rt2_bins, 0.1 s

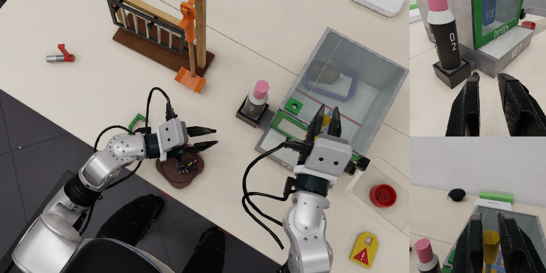R 398 -110 276, 97 26 -1, 26 -96 6, 15. L 305 46 101, 67 -72 -20, -73 -68 -1, 18. Camera 145 -36 849, 20 12 -97, 52 -85 0

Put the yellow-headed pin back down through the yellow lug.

0 128 128 128 128 128 128 255 129 128 130 127 128 127 188
